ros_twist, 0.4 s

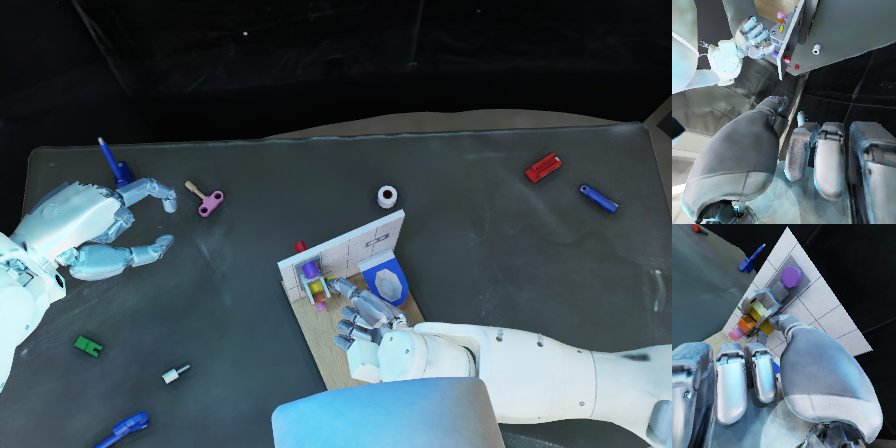R 393 44 142, 64 76 -8, 8 3 100, 13, tips -38 -86 194, -36 -105 194, -20 -77 98, -1 -80 91, 17 -86 81. L 437 244 334, 10 -72 -69, 97 -9 23, 28, tips -46 80 196, -44 115 196, -20 75 101, 1 78 94, 18 84 83. Camera 176 51 1037, 33 -2 -94, -6 -100 0

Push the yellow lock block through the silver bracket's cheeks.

right_twist: {linear: {x: -0.001, y: 0.001, z: 0.000}, angular: {x: -0.01, y: -0.01, z: -0.01}}
right_gripper: {position: 0.031}
right_thumb: {thumb_x: -0.009, thumb_y: 0.019, thumb_z: 0.009}
right_index: {index_x: -0.004, index_y: -0.012, index_z: 0.005}
right_middle: {middle_x: 0.000, middle_y: 0.000, middle_z: 0.000}
right_ring: {ring_x: 0.000, ring_y: 0.000, ring_z: 0.000}
right_little: {little_x: 0.000, little_y: 0.000, little_z: 0.000}
left_twist: {linear: {x: 0.000, y: 0.000, z: 0.000}, angular: {x: 0.00, y: 0.00, z: 0.00}}
left_gripper: {position: 0.031}
left_thumb: {thumb_x: 0.000, thumb_y: 0.000, thumb_z: 0.000}
left_index: {index_x: 0.000, index_y: 0.000, index_z: 0.000}
left_middle: {middle_x: 0.000, middle_y: 0.000, middle_z: 0.000}
left_ring: {ring_x: 0.000, ring_y: 0.000, ring_z: 0.000}
left_little: {little_x: 0.000, little_y: 0.000, little_z: 0.000}
